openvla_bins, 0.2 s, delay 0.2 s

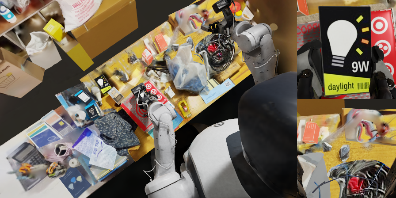R 297 -367 895, -41 -57 71, 85 -51 8, 120. L -24 -11 1046, -36 -35 87, 82 -56 11, 60. Camera 1129, -1 -21 -98

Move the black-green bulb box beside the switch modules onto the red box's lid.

128 128 128 128 128 128 255 128 129 130 128 128 128 74
